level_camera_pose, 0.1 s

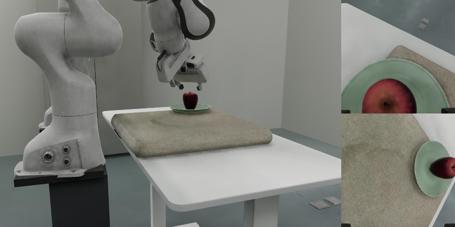R 27 81 1112, 23 87 44, 41 -50 76, 78. L 81 145 1325, 29 87 39, 81 -2 -58, 77. Camera 302, 0 19 98, 100 1 0
R507520528523587544541450576078 L520536581529587539581498442077

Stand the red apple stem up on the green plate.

R507520528523587544541450577078 L514523578529588538580499440078
